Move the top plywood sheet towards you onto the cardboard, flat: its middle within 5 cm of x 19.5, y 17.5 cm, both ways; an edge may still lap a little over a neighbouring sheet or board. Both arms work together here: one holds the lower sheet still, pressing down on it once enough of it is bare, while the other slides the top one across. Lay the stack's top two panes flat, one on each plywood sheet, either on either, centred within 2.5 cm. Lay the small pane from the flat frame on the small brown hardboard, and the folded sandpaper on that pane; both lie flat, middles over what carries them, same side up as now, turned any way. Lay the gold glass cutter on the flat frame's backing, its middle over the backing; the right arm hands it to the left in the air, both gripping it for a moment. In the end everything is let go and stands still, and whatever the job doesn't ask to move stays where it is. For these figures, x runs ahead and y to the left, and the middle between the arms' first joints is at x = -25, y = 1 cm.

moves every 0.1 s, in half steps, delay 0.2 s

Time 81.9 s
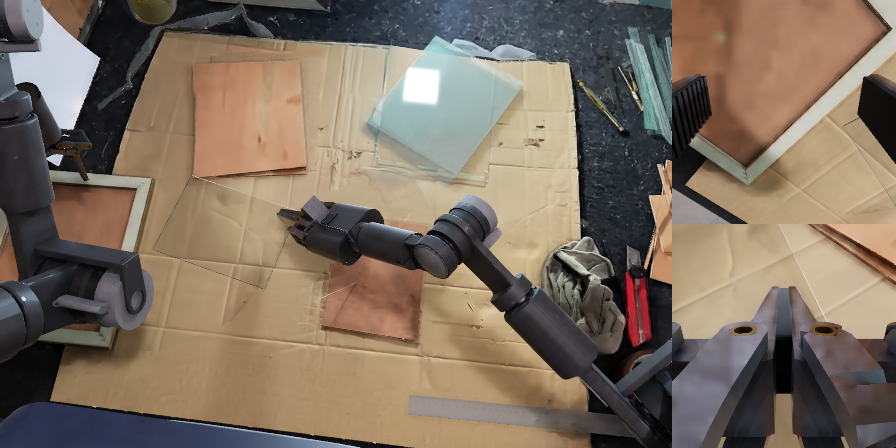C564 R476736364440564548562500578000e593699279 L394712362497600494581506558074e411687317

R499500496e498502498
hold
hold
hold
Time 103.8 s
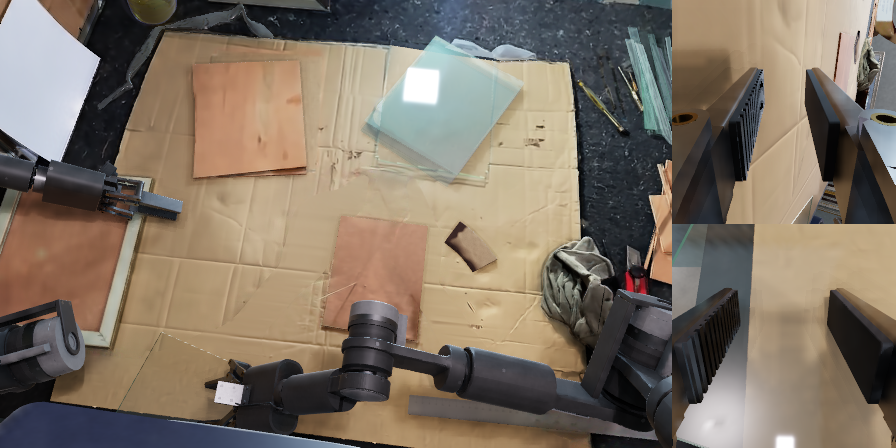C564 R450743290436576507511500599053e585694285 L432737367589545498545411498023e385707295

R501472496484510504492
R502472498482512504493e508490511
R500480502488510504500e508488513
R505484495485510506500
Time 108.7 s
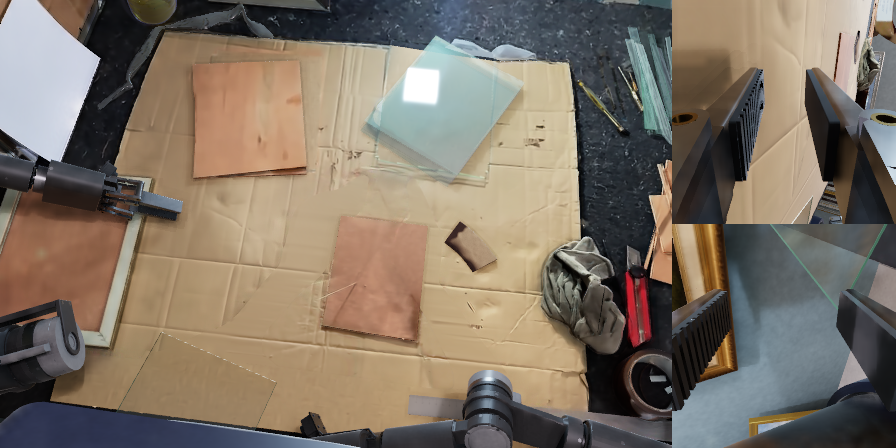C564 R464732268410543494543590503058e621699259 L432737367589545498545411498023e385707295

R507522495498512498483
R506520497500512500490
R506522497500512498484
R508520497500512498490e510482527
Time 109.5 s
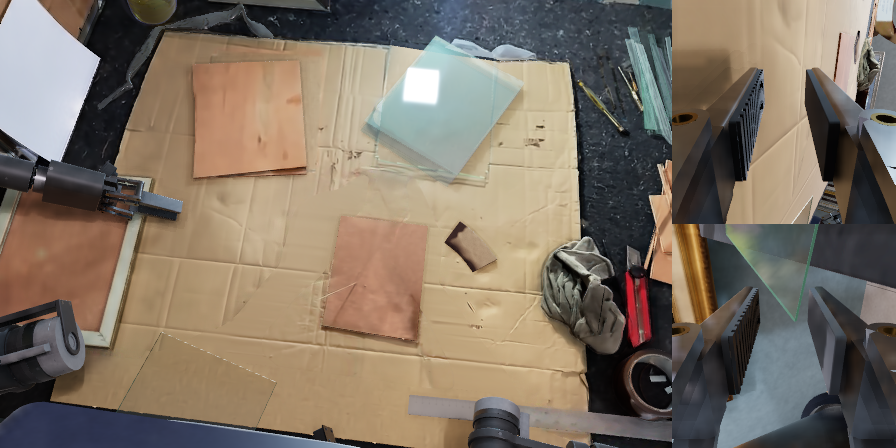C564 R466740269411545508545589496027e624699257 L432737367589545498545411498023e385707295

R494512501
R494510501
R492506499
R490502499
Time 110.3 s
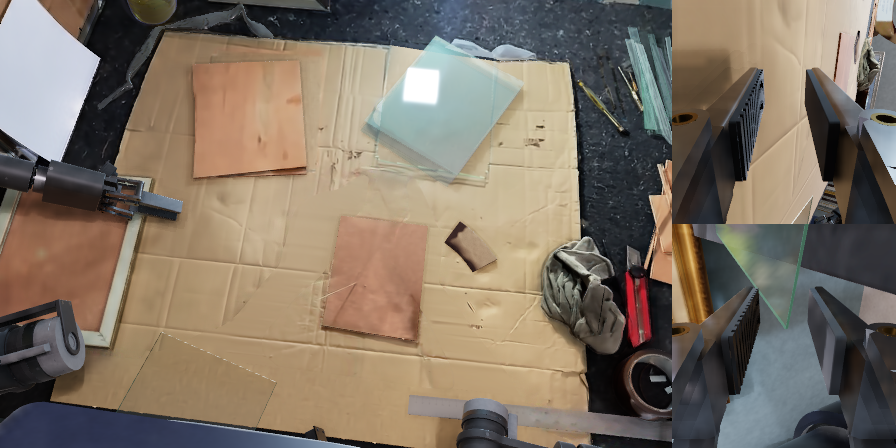C564 R463744269412546507546589496027e621701257 L432737367589545498545411498023e385707295

R492500501
R494500501
R494500501
R494500499
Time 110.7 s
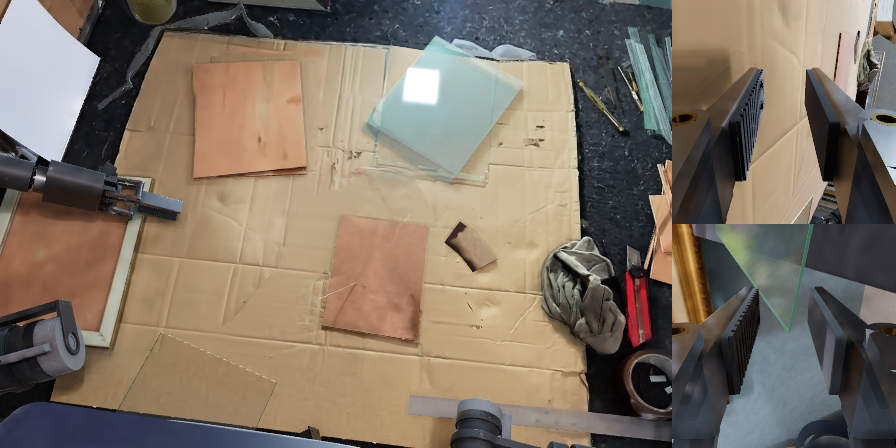C564 R462744269412546507546589496027e619701257 L432737367589545498545411498023e385707295

R492498501
R494498501e493498511
R494500501
R495500497
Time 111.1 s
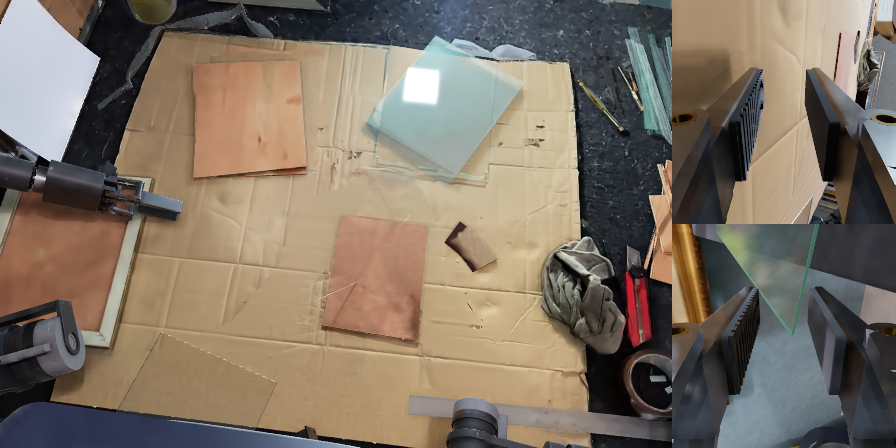C564 R460744269412546507546589496027e618702257 L432737367589545498545411498023e385707295

R496498501
R496500501
R494500501
R494500501
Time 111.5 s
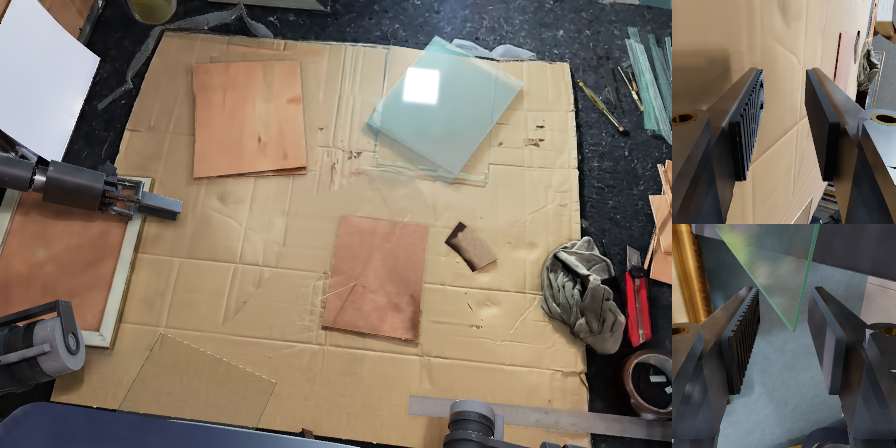C564 R460744268412546507546589496027e617702258 L432737367589545498545411498023e385707295

R494498501
R494498501
R494500499
R496500501
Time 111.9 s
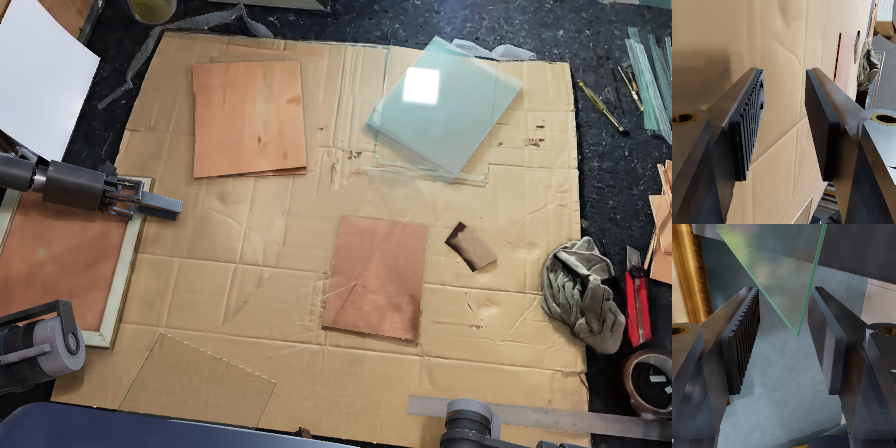C564 R459744268412546507546589496027e616702258 L432737367589545498545411498023e385707295

hold
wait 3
R502498500500500498485
R504496499500500498485
R506496499500500500479
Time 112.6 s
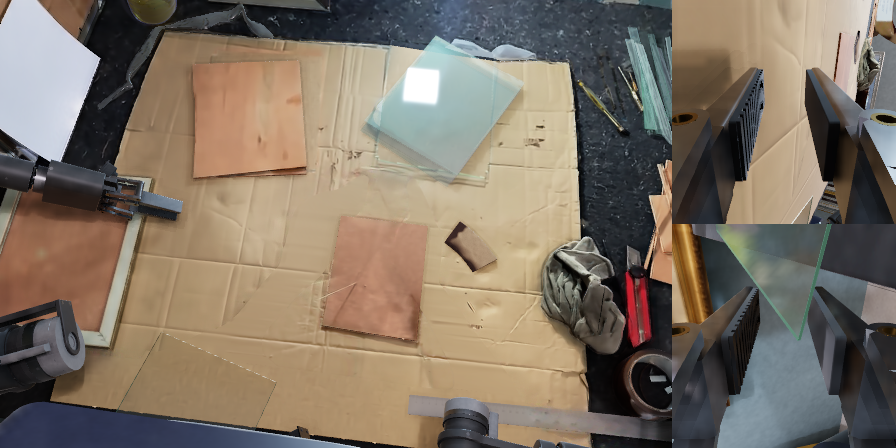C564 R458745269412547507546588496024e615703258 L432737367589545498545411498023e385707295

R508498499500500500490
R504500499500500500491
R502500500500500500492
R502490500501500508492
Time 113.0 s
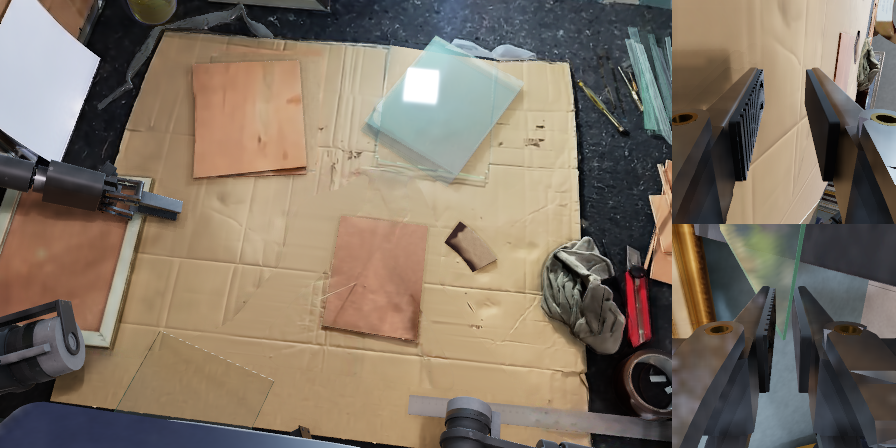C564 R459743269411546507546589496009e616702258 L432737367589545498545411498023e385707295

R502480500502500516492
R504482501502500516493
R504482501502500516494
R505480505502498516495
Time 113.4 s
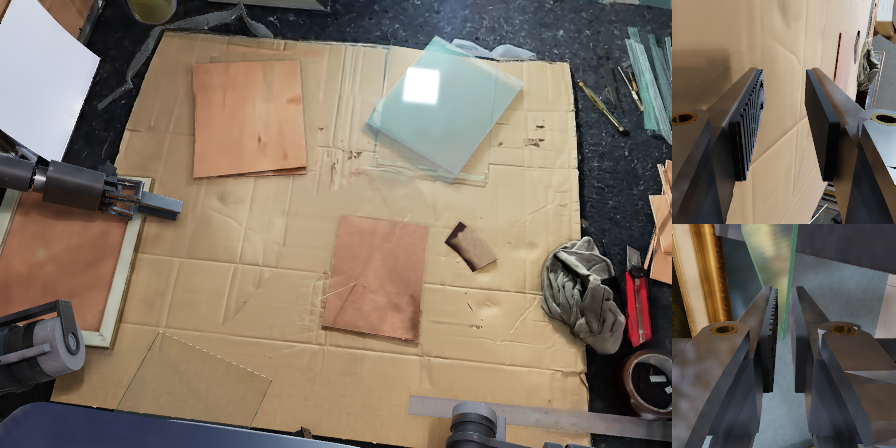C564 R458740269408538508538593496006e618700260 L432737367589545498545411498023e385707295

R506480511502498516500
R506486511504498512497
R503484508504498512500
R502480512502500516500
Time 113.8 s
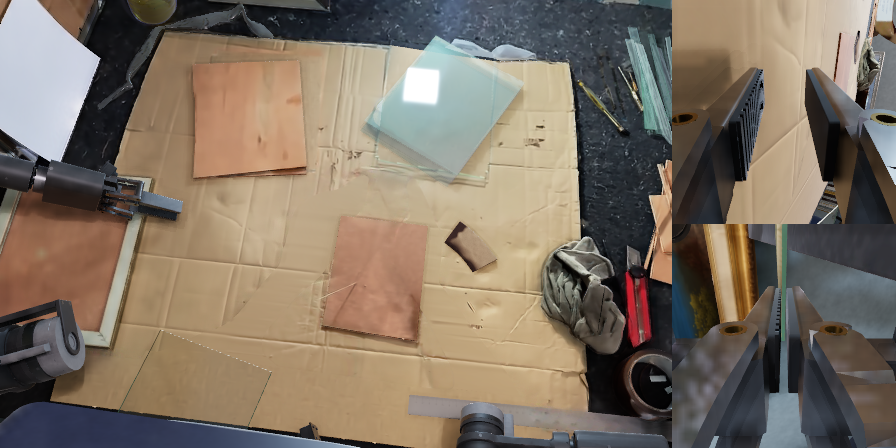C564 R459735270404526508526597497002e621694269 L432737367589545498545411498023e385707295

R503486508502500512500
R502496500
hold
hold
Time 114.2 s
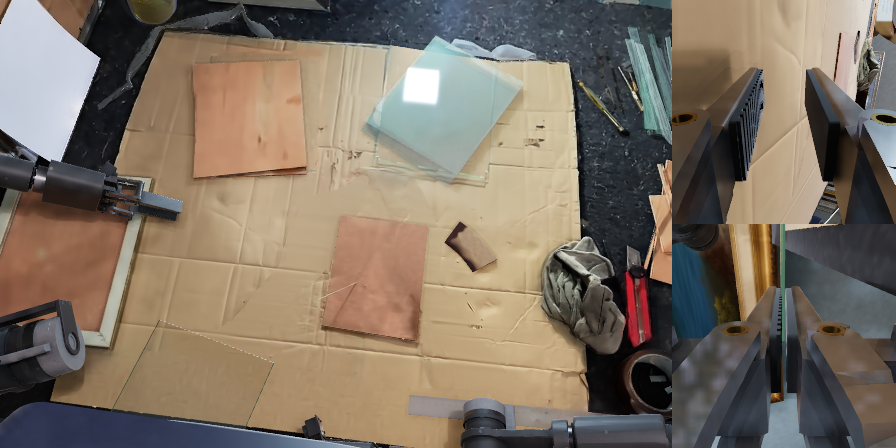C564 R460732273402517509517599497002e620690276 L432737367589545498545411498023e385707295

hold
R509498507
R520496513500498500499
R522496513
R522498513502498498499
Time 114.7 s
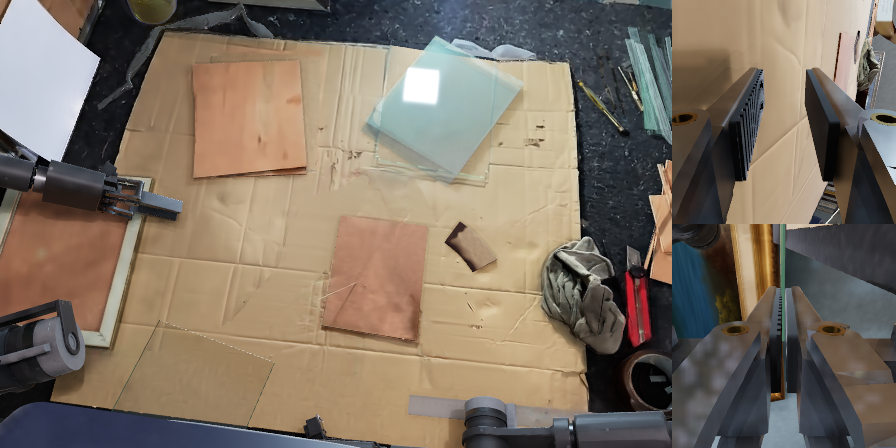C564 R461732273402517508516599497002e621688278 L432737367589545498545411498023e385707295

R525498517
R525498517502498498499
R524498515e507460533
R516498510e501470524
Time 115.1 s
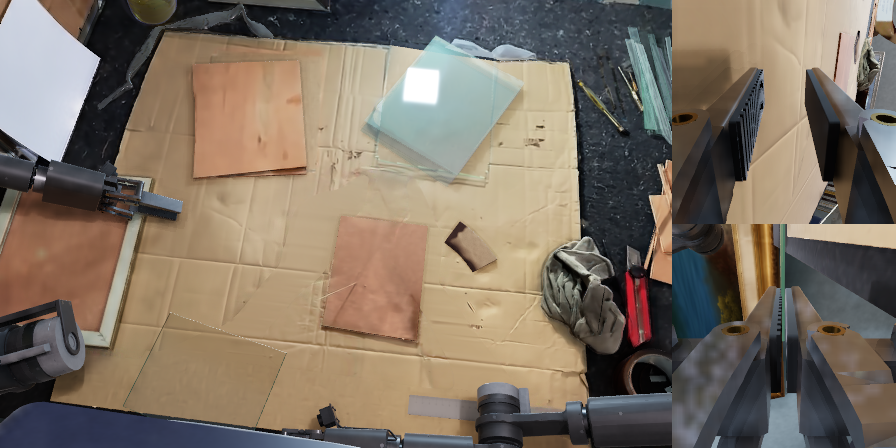C564 R466731276402517507517598497002e623682282 L432737367589545498545411498023e385707295

R517502508502496498499
R522500513
R525500517502496498499
R525500517
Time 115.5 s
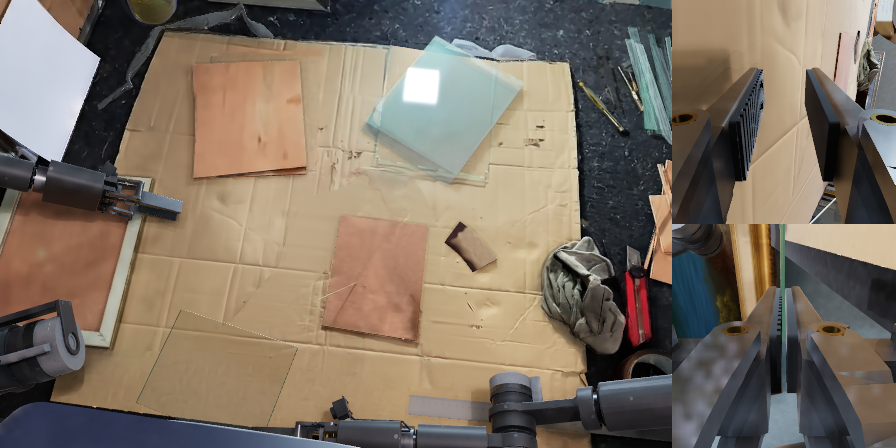C564 R470730278402518506518598498002e624675288 L432737367589545498545411498023e385707295

R525500517e510470515
R524502515500498498499
R524500515
R525500517502496498499
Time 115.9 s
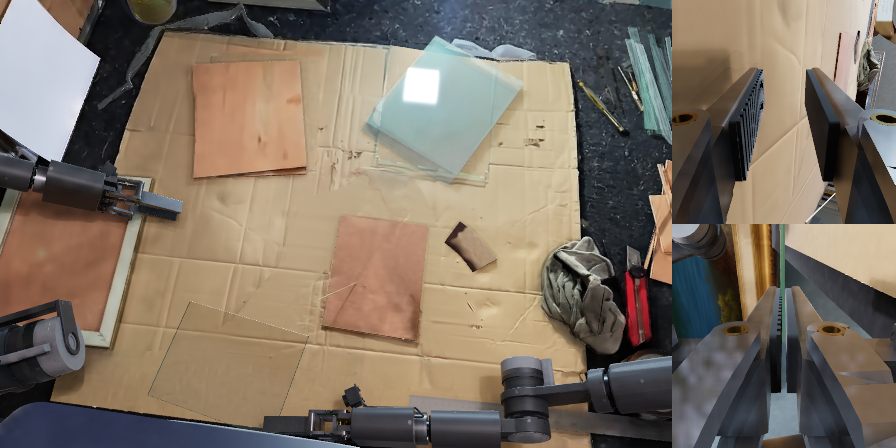C564 R475730281402518504518598498002e625669292 L432737367589545498545411498023e385707295

R525500517
R525500517
R525500517502498500499
R525502517500496498499
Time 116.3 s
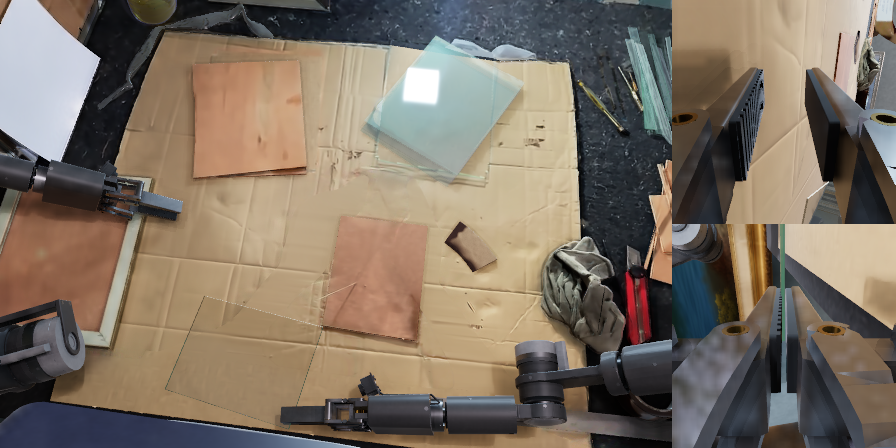C564 R480730285402520502520598498002e626662295 L432737367589545498545411498023e385707295

R524502515
R524500515502498498499
R525500517502498498499
R525500517
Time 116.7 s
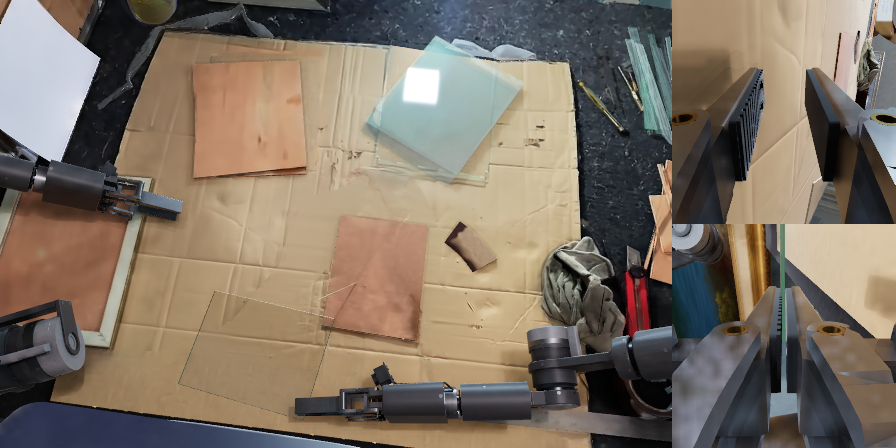C564 R485730287402520500520598498002e627656298 L432737367589545498545411498023e385707295

R525500517502496500499
R525500517
R525502517
R525500517500498498499
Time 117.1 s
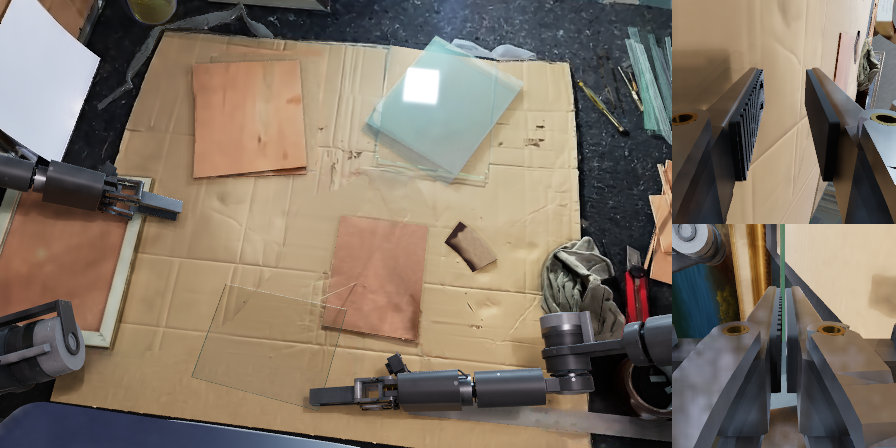C564 R490730291402520499520598499002e628651299 L432737367589545498545411498023e385707295

R525500517
R525500517502498498499
R525500517
R523500517500496498499
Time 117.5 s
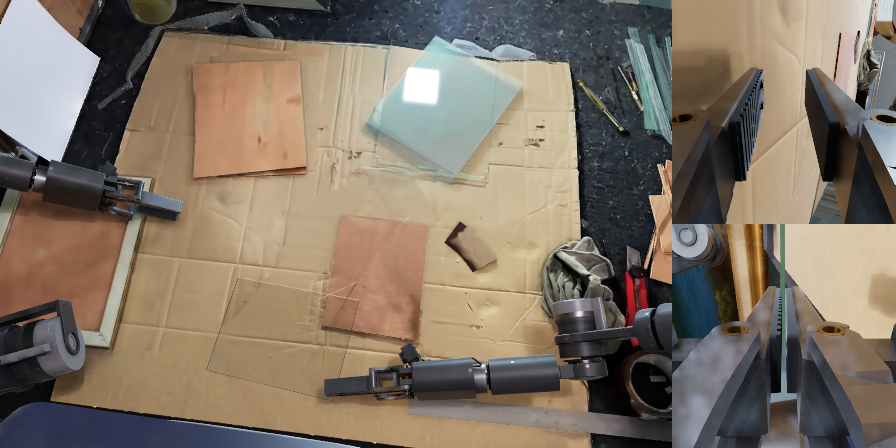C564 R495729294402521497521598500002e628646301 L432737367589545498545411498023e385707295

R522500515
R525500517
R525500517502498498499
R525500517
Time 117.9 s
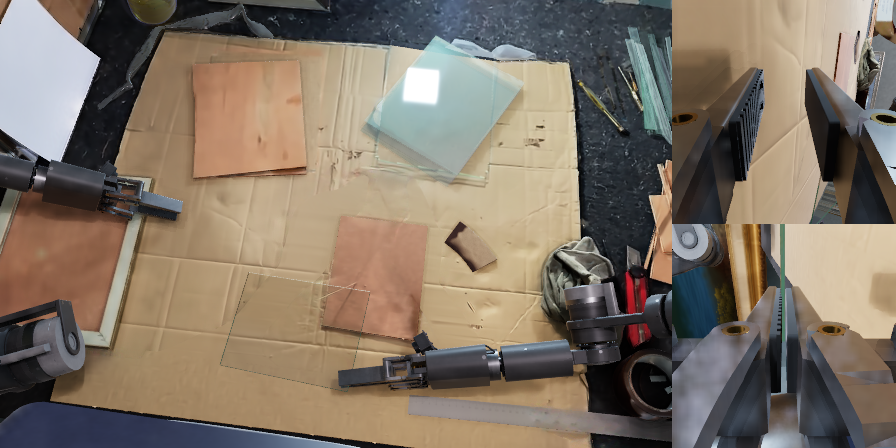C564 R500729297403522495522598500002e628642302 L432737367589545498545411498023e385707295

R525500517502498498499
R524500515
R524500515500498500499
R525500517500496500499
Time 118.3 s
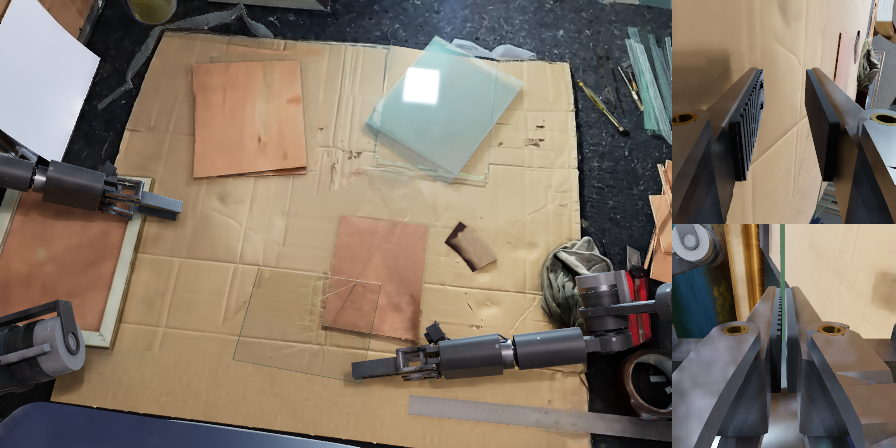C564 R505729300403523493523597501002e628638302 L432737367589545498545411498023e385707295

R523500517
R523500517
R525500517500498498499
R524500515
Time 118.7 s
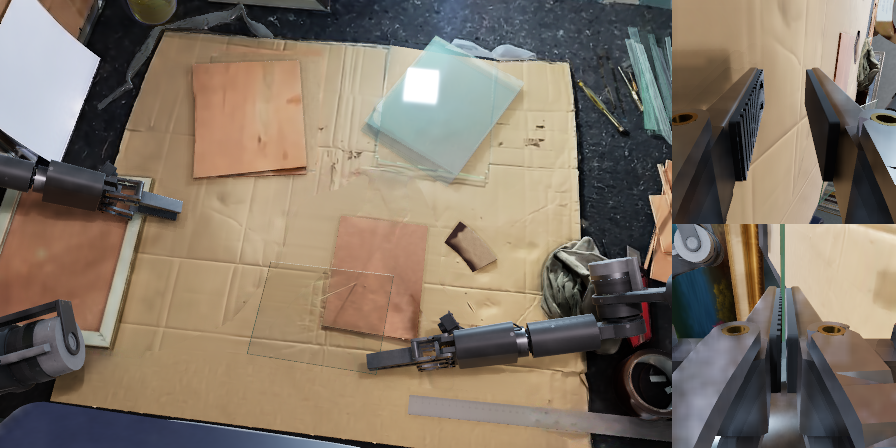C564 R510729303403523491523597501002e629636303 L432737367589545498545411498023e385707295

R523500517502498498499
R525500517
R525500517502498498499
R525500517500496498499
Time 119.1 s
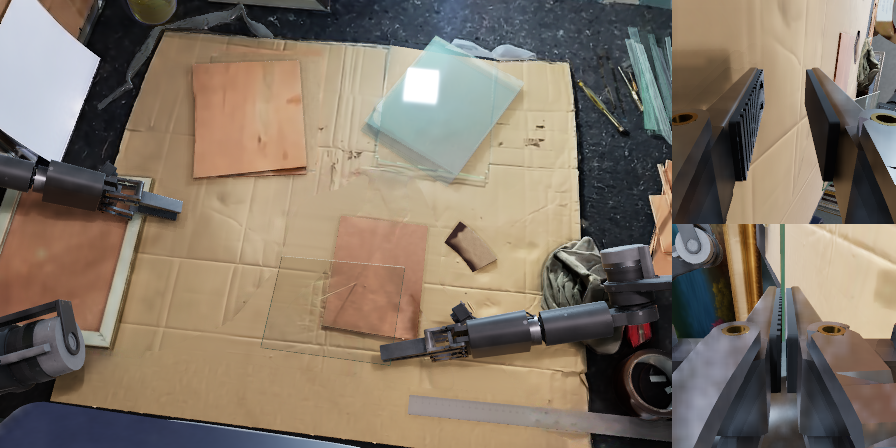C564 R515728306403524490524597501002e629634303 L432737367589545498545411498023e385707295

R525498517
R522500515
R522502515502498498499
R525504517
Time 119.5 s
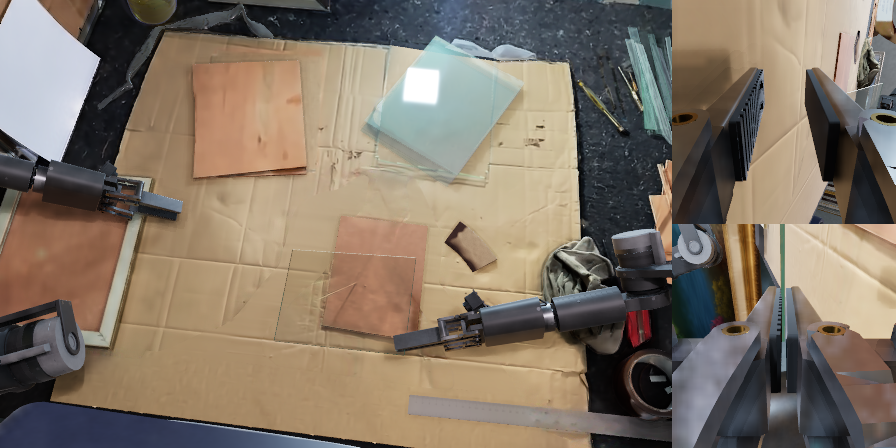C564 R520728310404524488524597502002e629632303 L432737367589545498545411498023e385707295

R525504517
R520504513500498500499
R520508513
R520514513
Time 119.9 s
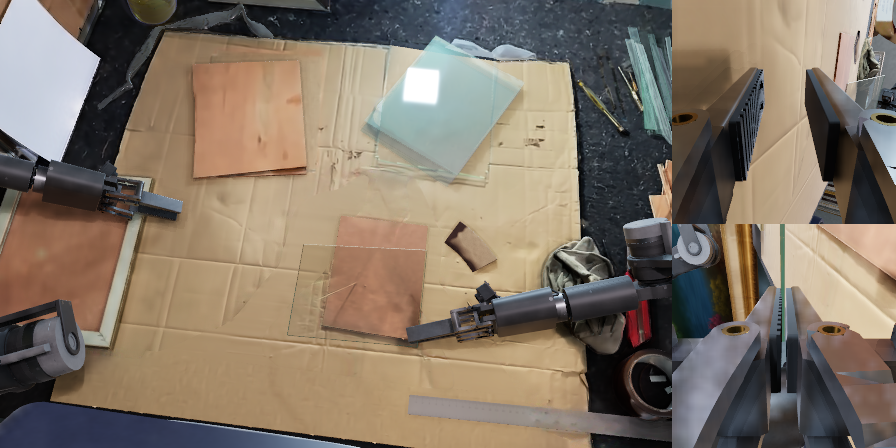C564 R525728313404525487525597503002e629631303 L432737367589545498545411498023e385707295

R518514512
R509520505
R502528502
R500520500
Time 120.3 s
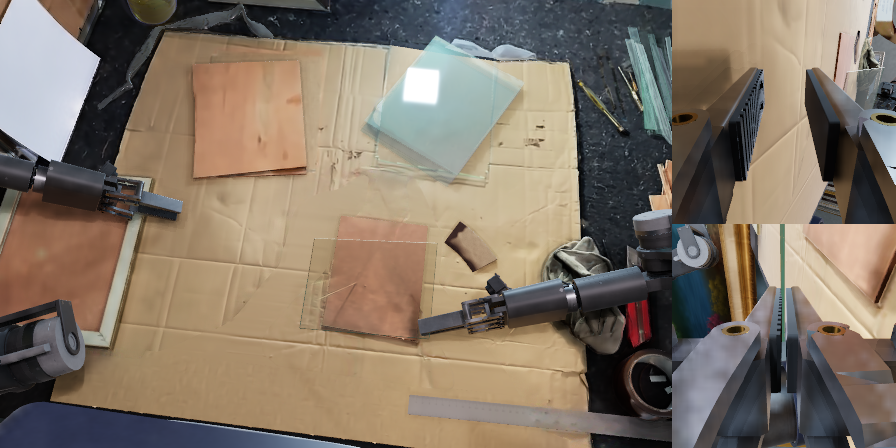C564 R529730316404525487525597504002e629633303 L432737367589545498545411498023e385707295

R502518500501498494514
R504520499502498488506
R504518499502500486505
R506518501502500486500
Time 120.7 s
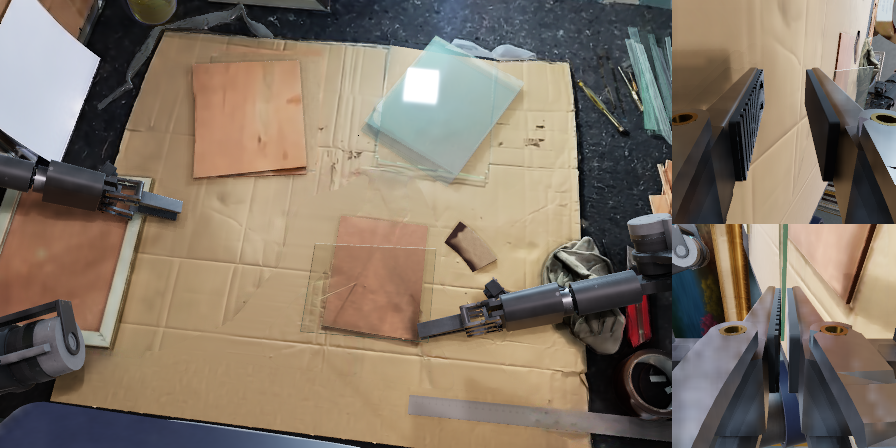C564 R530735316405528486528596504006e628635304 L432737367589545498545411498023e385707295

R504518501502500486506
R500520500502500484506
R508510501502500484507
R516498502502498486500
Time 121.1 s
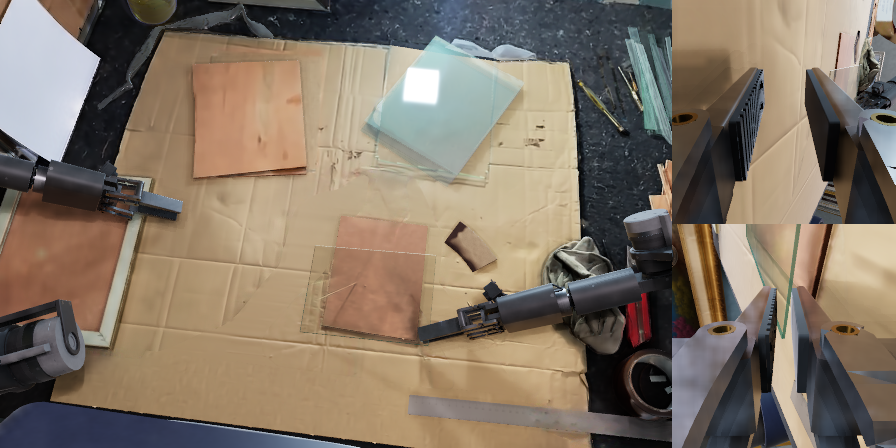C564 R531740316409539487539592505009e626630305 L432737367589545498545411498023e385707295

R521496503502500488505
R519496505502500488500e504462497
R521496505502500486500
R521494505502500486500
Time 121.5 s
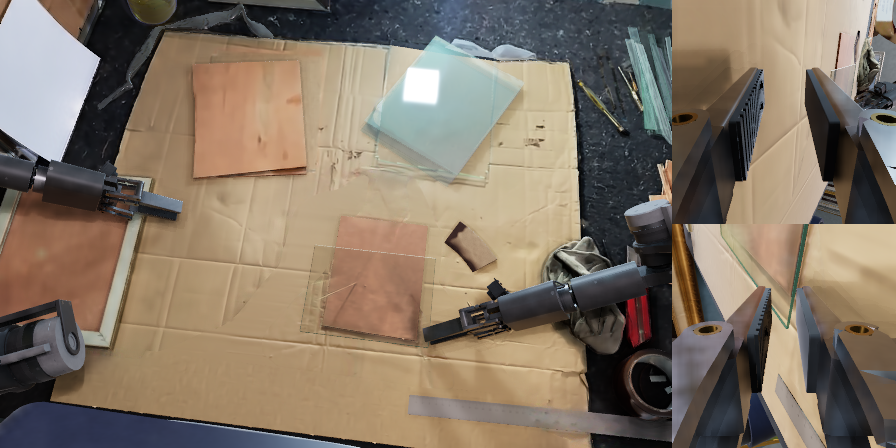C564 R534741316414549487548587507014e625622306 L432737367589545498545411498023e385707295

R512484502501500492500
R502474502
R500482502
R500482502500500500515
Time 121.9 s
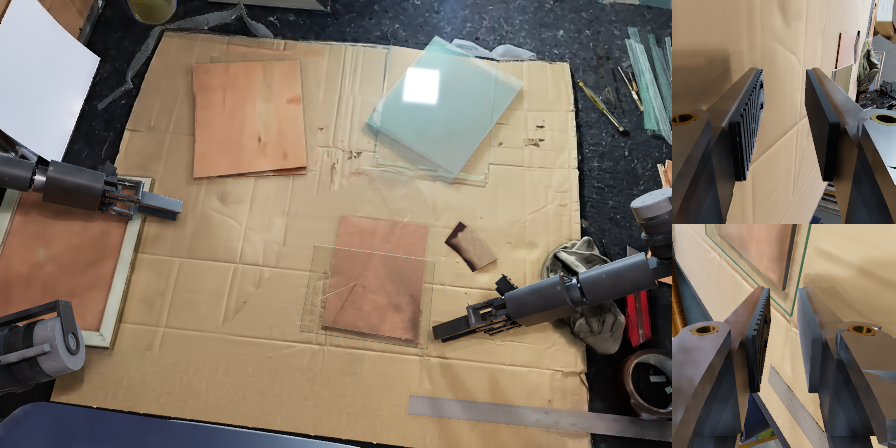C564 R537739316418555487555583507015e624614306 L432737367589545498545411498023e385707295

R500478500500500500515
R500476502502500500523
R500474502500500500515
R502474502500500500522
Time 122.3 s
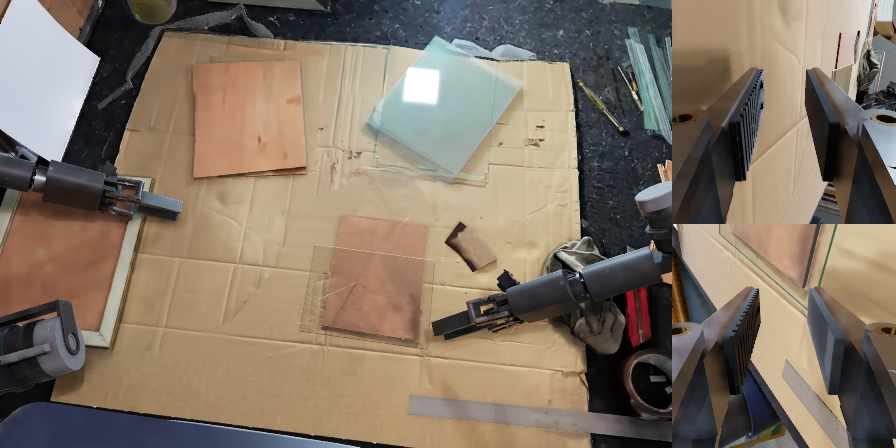C564 R537735316418555487555583508027e624611305 L432737367589545498545411498023e385707295

R500474502500500500515
R500486502500500500510
hold
hold
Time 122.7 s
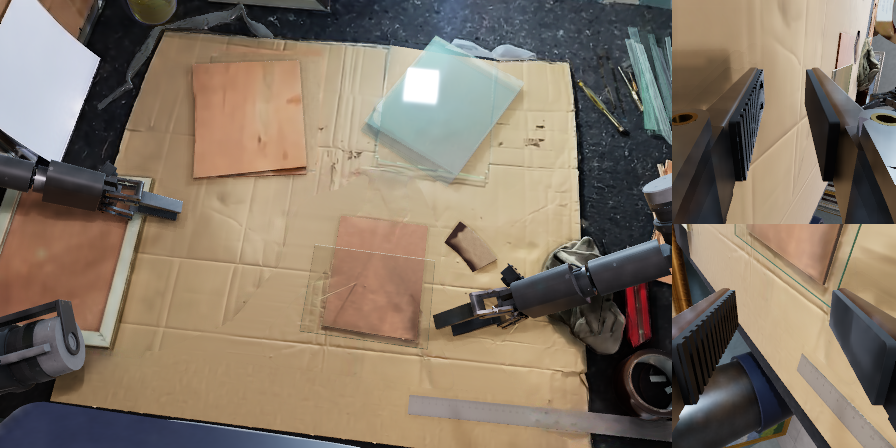C564 R537729316418555487555583508052e625606304 L432737367589545498545411498023e385707295

hold
L501490504506500503505
L501478510511498507505
L502474514513498508500
L503480510511498509500
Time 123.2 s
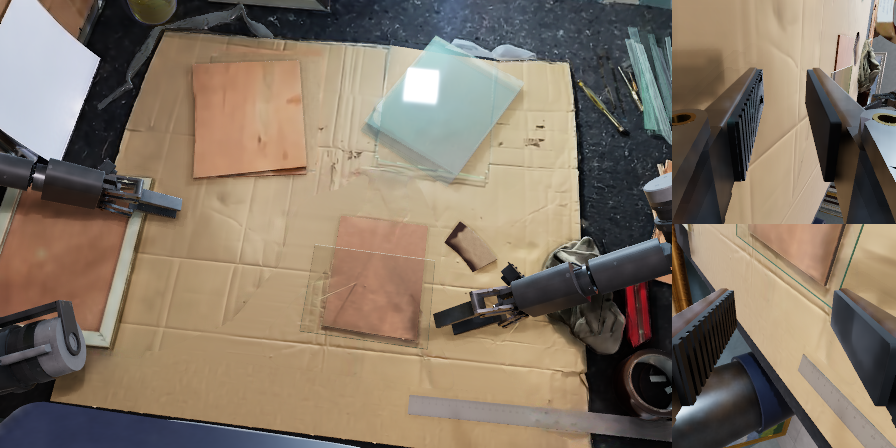C564 R537729317418555487555583508052e625605304 L432735368589546500546411496024e385707295

L504484514514498510506
L507484519516498510506
L507482521516498510500
L506486517513500508500
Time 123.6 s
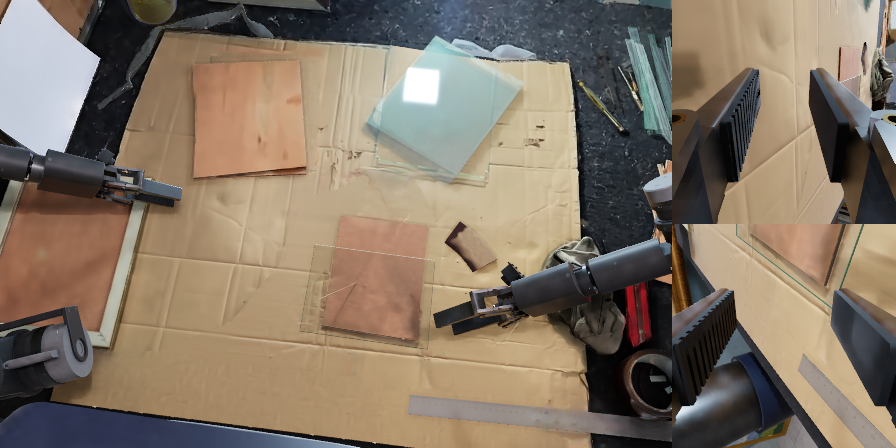C564 R537729317418555487555583508052e625605304 L432732371586551505552415489027e387707294

L509494519513500508505
L508498525514498510505
L509498525514498510500
L509498523514498510500
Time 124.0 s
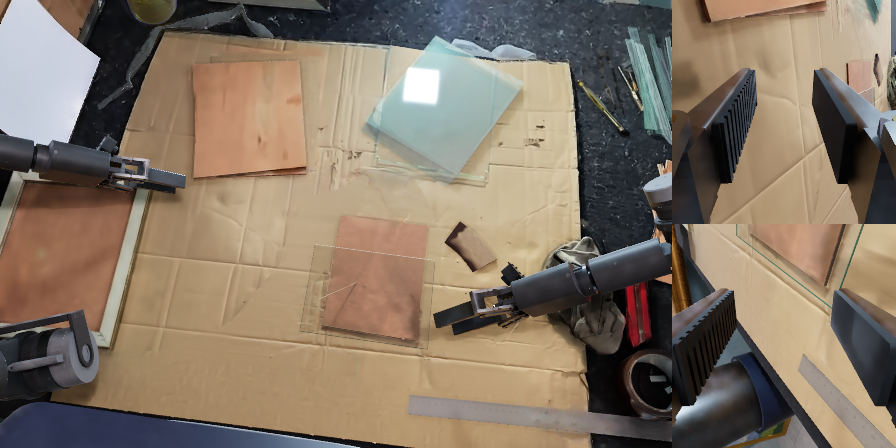C564 R537729317418555487555583508052e625605304 L433729376581557513559421480032e390707294

L511498523514500510506
L511498525516500510506
L509498525515498508505e497504492
L509500523513498508500e495504493
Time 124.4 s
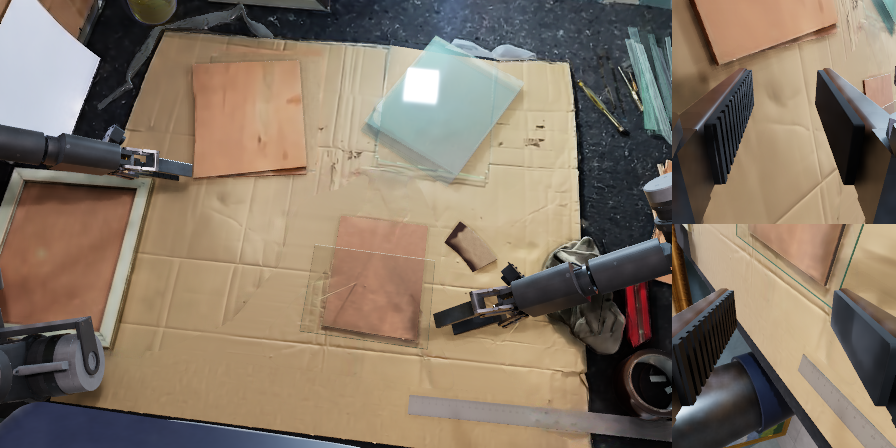C564 R537729317418555487555583508052e625605304 L435729382576562520565429473036e391708294

L509504521512498511506
L509502525514500510506
L511500525514500510500
L511500525514498510500
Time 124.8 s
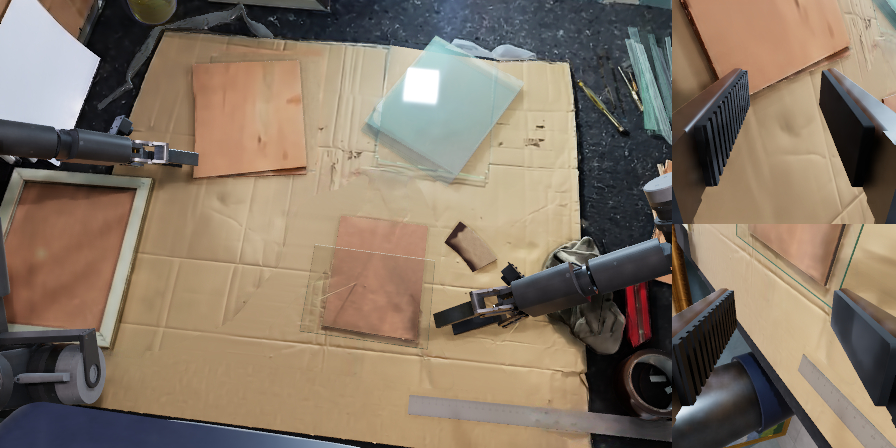C564 R537729317418555487555583508052e625605304 L436729388571565528570437467040e392709292

L508500515509500505500e491504493
L508502513507500505500e487504494
L505506522512498511500
L507504523514498510500
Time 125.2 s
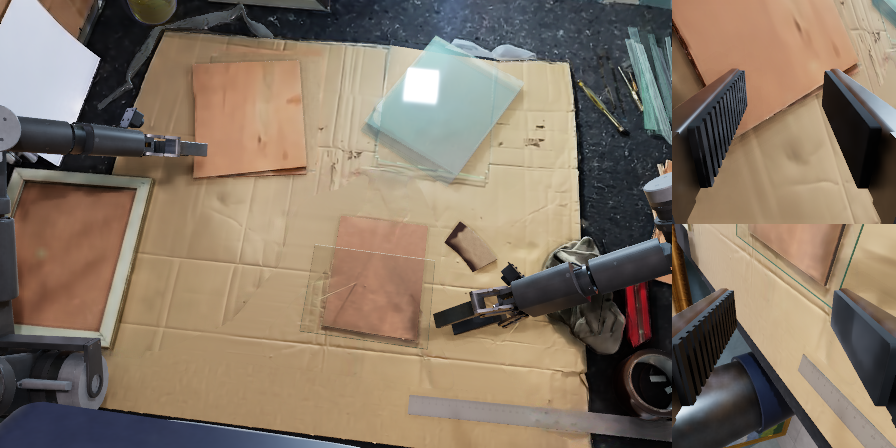C564 R537729317418555487555583508052e625605304 L439728392568566534574444462042e392709292

L511504523513500508500
L508504513509500505500
L506504513509498507500e487504494
L507506523511498509500e485504494
